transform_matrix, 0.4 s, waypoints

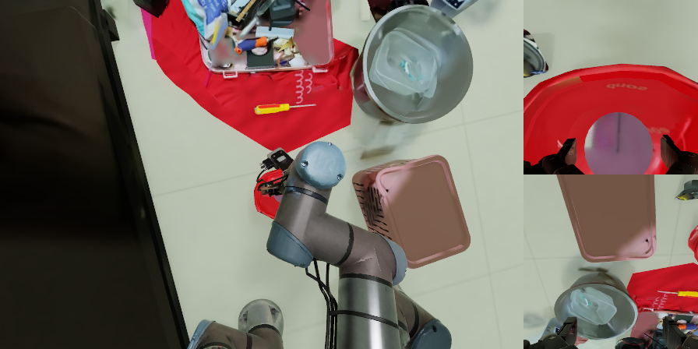R 371 -283 413, 49 -4 -87, 3 100 -3, 87. L 420 51 49, -26 5 -97, 19 98 0, 87. Camera 521 153 654, -6 -7 -100, -20 -98 8
right matrix: -0.871 0.028 0.491 0.371 0.009 0.999 -0.042 -0.283 -0.492 -0.032 -0.870 0.413; gripper: 0.087
left matrix: -0.948 0.186 -0.257 0.420 0.180 0.983 0.049 0.051 0.262 0.000 -0.965 0.049; gripper: 0.087

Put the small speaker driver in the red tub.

left matrix: -0.954 0.164 -0.251 0.403 0.158 0.986 0.042 0.036 0.255 0.001 -0.967 0.110; gripper: 0.088
